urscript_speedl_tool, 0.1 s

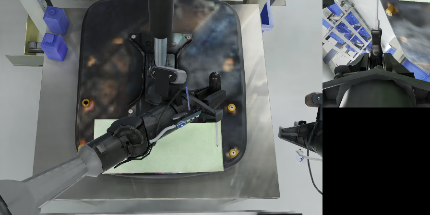R 321 792 203, 5 88 48, -99 -1 11, 23. L 110 747 266, 75 40 52, -64 63 44, 22. Camera 919, 0 95 30, 100 0 0

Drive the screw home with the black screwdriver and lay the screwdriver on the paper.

speedl(in_tool([0.000, 0.000, 0.000, 0.00, 0.00, 0.00]), a=5) # right
rq_move(182) # right
speedl(in_tool([0.021, 0.054, -0.039, -0.43, 0.01, -0.40]), a=5) # left
rq_move(255) # left
